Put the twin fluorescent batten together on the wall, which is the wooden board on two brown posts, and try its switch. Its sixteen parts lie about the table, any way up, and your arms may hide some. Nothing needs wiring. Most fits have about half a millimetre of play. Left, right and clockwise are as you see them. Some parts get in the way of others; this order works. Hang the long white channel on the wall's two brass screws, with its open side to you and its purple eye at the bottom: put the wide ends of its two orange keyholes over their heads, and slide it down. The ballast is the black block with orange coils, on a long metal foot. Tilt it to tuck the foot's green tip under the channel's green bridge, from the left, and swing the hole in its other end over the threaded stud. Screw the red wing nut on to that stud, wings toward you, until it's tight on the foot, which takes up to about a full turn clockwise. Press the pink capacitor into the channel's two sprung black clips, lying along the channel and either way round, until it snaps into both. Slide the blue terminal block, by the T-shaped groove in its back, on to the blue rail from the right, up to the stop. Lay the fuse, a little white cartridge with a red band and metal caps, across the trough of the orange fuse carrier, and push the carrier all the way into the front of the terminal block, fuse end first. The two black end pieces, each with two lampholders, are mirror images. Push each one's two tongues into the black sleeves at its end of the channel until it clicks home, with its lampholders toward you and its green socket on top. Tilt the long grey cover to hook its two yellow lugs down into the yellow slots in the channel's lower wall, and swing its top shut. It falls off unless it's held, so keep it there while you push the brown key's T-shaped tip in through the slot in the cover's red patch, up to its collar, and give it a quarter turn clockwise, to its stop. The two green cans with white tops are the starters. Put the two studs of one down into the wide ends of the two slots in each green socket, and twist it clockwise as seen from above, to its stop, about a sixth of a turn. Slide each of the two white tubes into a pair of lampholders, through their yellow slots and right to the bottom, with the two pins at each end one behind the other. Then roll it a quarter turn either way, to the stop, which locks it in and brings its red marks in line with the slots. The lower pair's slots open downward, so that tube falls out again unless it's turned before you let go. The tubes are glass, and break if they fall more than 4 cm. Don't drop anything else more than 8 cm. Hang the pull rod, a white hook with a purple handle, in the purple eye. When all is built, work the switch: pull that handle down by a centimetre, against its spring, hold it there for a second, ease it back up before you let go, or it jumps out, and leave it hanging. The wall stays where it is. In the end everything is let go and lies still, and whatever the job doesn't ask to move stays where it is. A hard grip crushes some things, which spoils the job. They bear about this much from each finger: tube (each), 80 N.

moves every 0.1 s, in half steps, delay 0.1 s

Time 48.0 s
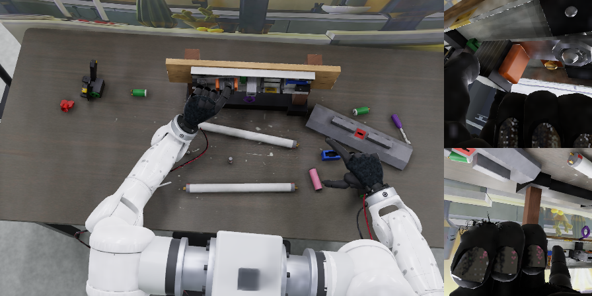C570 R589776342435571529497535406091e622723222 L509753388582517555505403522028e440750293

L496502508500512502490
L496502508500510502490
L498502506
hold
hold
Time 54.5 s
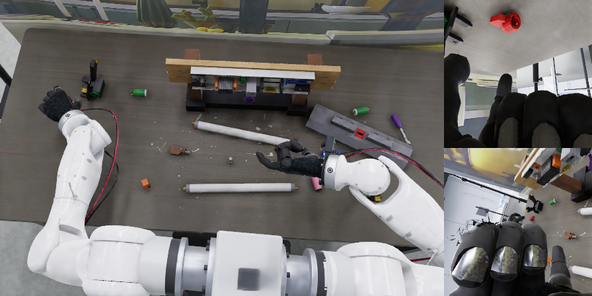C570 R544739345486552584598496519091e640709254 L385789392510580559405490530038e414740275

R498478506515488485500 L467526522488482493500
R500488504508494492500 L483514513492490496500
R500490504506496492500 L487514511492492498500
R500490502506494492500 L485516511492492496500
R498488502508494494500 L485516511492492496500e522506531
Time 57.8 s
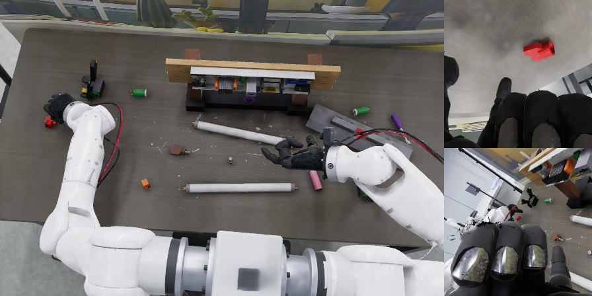C570 R544733347484543589593476528091e640709259 L386798389509594534403500525049e418742283

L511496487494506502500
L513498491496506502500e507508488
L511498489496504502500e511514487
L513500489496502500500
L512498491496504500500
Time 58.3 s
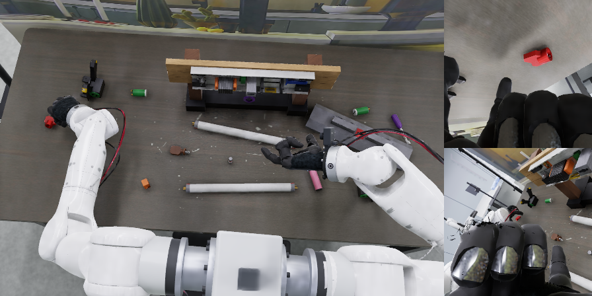C570 R544733347484543589593476528091e640709259 L389798385509595529404500530049e417742279

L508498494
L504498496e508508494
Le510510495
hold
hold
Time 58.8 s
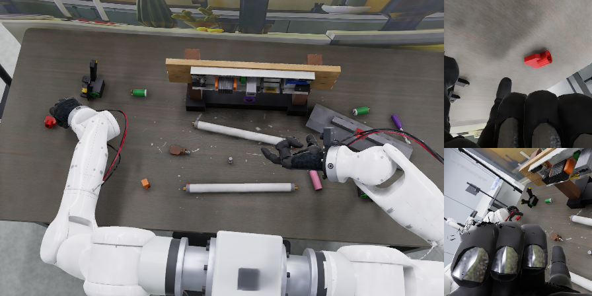C570 R544733347484543589593476528091e640709259 L390798384509596527405500531049e418743278

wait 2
L470500500508496500500
L440500500514490497500
L442504495510488497500
L446502495510488497500
L448502499512490495500e518514501
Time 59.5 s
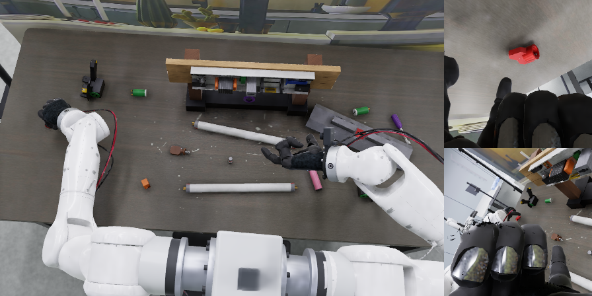C570 R544733347484543589593476528091e640709259 L380798384509593536403499525049e419744277

L444500497512490497500e518512501
L468502496506492498500
L474500498506494498500
L474500502508496498500
L472500502506494498500
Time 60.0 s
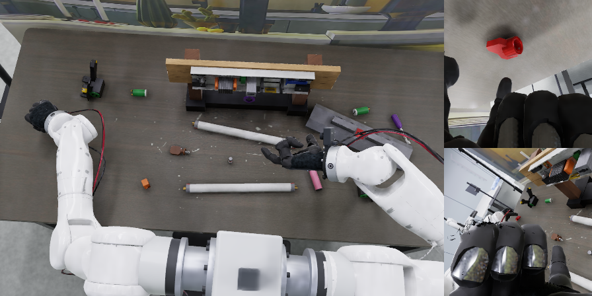C570 R544733347484543589593476528091e640709259 L370798383508590543402499520049e421746277

L478500501504494498500
L482496503
L484498501504498500500
L484498503506498500500
L484498501506496500500
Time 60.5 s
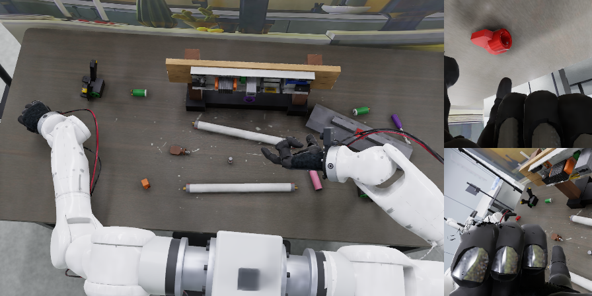C570 R544733347484543589593476528091e640709259 L366798383507589545401500517049e422746278

L486500501
L492498502
L496498502
L498496504
L498496504
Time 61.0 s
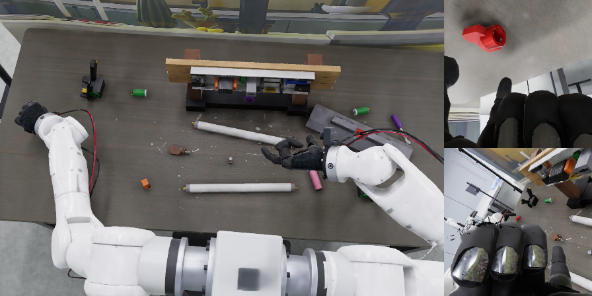C570 R544733347484543589593476528091e640709259 L364798383507588547401500516049e422746279

L498496502
L500498502
hold
L500518502
L500534504
L506542502500498498500
L506526502
L504520502
L502520504
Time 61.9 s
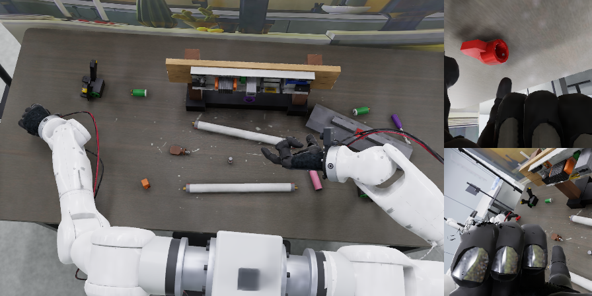C570 R544733347484543589593476528091e640709259 L364804384506588547401499515049e424747281

L504522502
L504520502
L504518502
L504518502
L504516502
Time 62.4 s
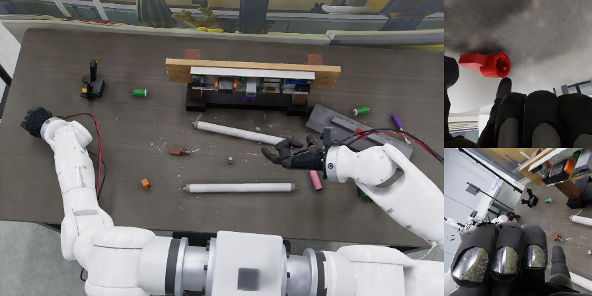C570 R544733347484543589593476528091e640709259 L364808384506588547401499515049e426747284

L504512502
L504506502
L504504502
L504502502
L504502502
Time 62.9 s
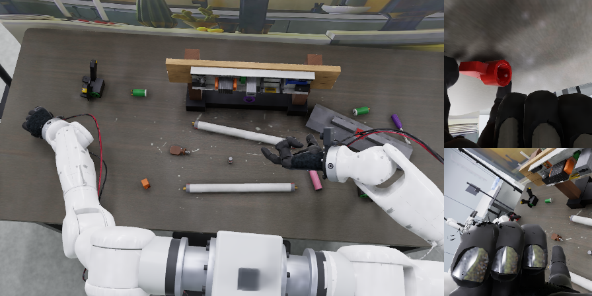C570 R544733347484543589593476528091e640709259 L364810385506588547401499515049e427747285

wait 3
L502502500498498500460
L500502500498498500460
L502504498500500498469
L502502498500500500469
L500502496500500500469
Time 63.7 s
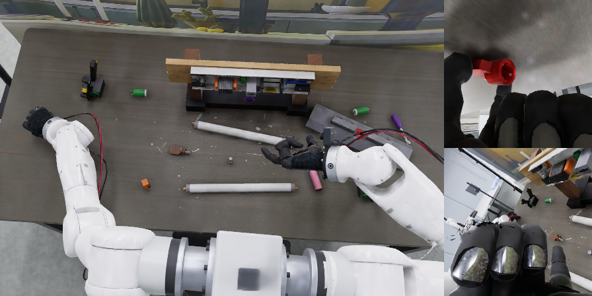C570 R544733347484543589593476528091e640709259 L364810385506588548401499514036e426747285

L500486498
L500468498
L496452500
L494446502
L494464502
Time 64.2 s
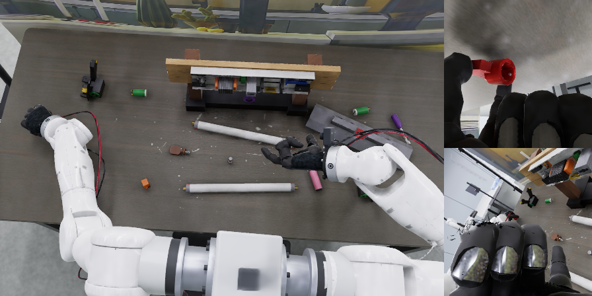C570 R544733347484543589593476528091e640709259 L365804384507588547401501514036e425747282

L494484502
L496494500
L496494500
L496494500
L496494502
L496494500
L496496500
hold
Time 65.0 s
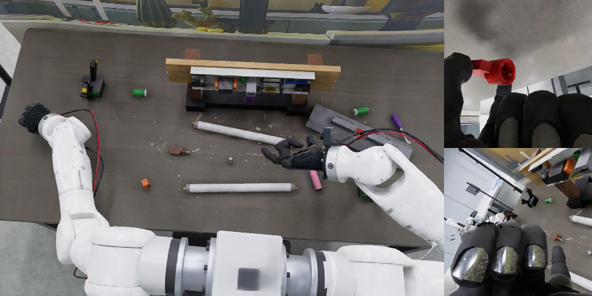C570 R544733347484543589593476528091e640709259 L365802385507588547401500514036e424746281

hold
hold
R486504499508492498460 L526486494494508498490
R472508500514484493460 L553474489490516497490
R462510498514482493460 L568468490490520497490
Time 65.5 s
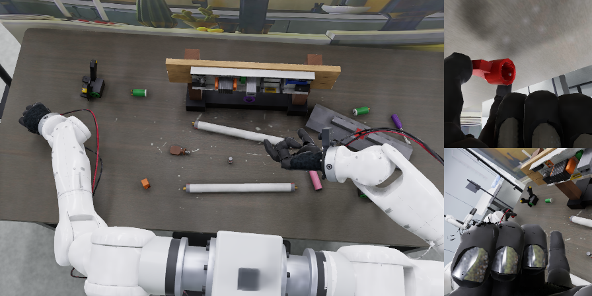C570 R542734347480539590591472532048e639712261 L369799383510589544402502519036e422746278

R462510500514482493474 L569472488490520495490
R460510500514480493485 L569470486490520495490
R462508500514480493500 L567468486490522497490
R462508500516482493500e492508535 L569470486490522497490
R462510500515482491500e494500536 L569470486488520497490
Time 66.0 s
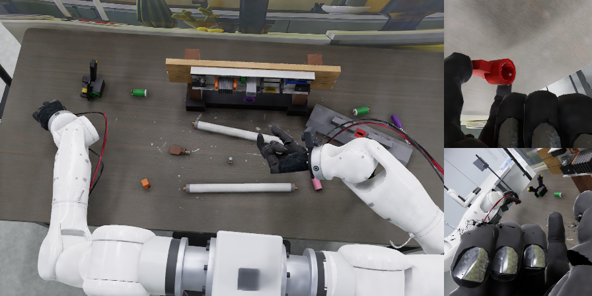C570 R533737348469530590583462541021e635720267 L384792380520592534406508533036e416743270

R464512500513480491500 L569470486488520495490
R462510498513480491500 L569468488490522495490
R462510500516482493500 L569470488490522495490
R462510498516480493500e507456554 L569472486490520495490
R466512500513480491500 L569472486490520495490
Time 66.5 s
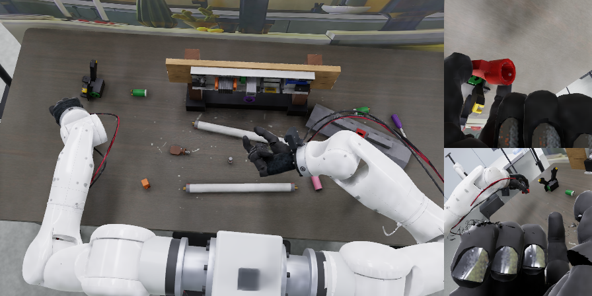C570 R523739347456520587572450548021e632719276 L401784377529594520414516548035e411739268

R468514502515482489500 L571472486490520495490
R466512502515482489500e500414570 L571470486490520495490
R484512499510488491500 L571468488490522495490
R494506500502496496500 L570466490490522495490
R500502500 L570468490490520495490
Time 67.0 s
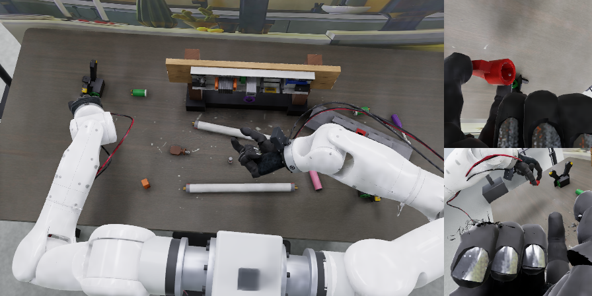C570 R517742348446515583562441551021e633704289 L419777373535593503425526561035e407735270

L570468490490520495490
Re502480506 L569466488490520495490
Re502476508 L569466488490520497490
L570466490490522495490
L572468490490522495490
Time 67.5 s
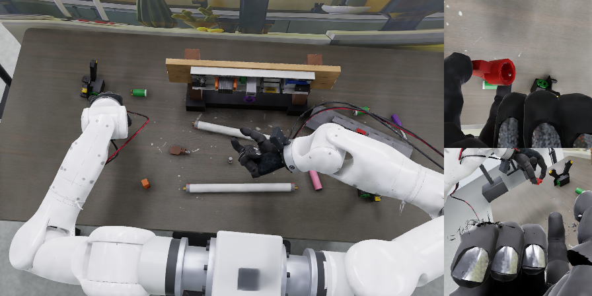C570 R517742348446515583562441551021e633702290 L434770370538592489436535569035e406733275

L568466490492520494490
L571466488490520495490e494478540
Re500478508 L571466488490520495490e493472545
Re500476508 L567466488490520497490
L567468488490520495490
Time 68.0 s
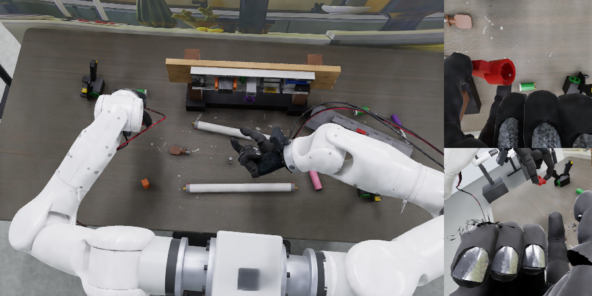C570 R517742348446515583562441551021e633700291 L451762366539588474450544575035e406729285

L572468490490522493490e507478548
L572466490492522494490e505470550
L538478496496512498490
Re500478508 L542480492494512496490
Re500476508 L557476487490516497490e513480543
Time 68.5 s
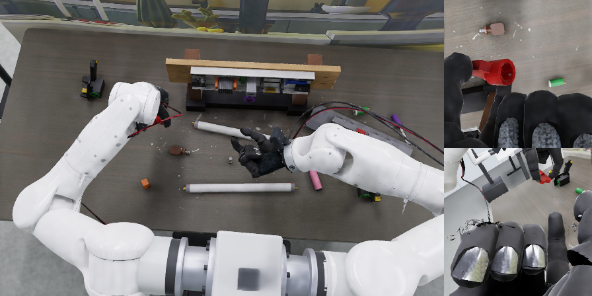C570 R517742348446515583562441551021e633699291 L465755364537584461464552578035e409725296

L571468488490520495490e515470553
L566466490490520497490
L567468488490520495490
L567468488490520495490
Re498478508 L565468488490520497490e521456551
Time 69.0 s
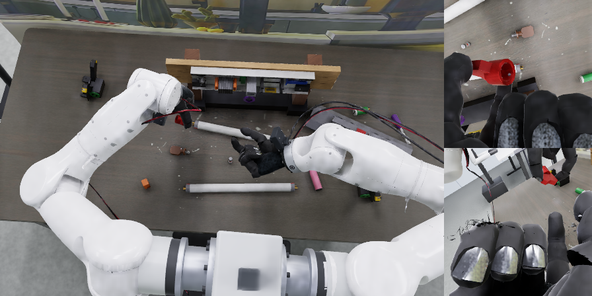C570 R517742348446515583562441551021e633696292 L483748360533577446481562576035e414719308

Re498476508 L565468488490520497490e525456551
L562470490492518496490
L542480493494512496490
L534484494494510498490
L532484494494510498490e511466523
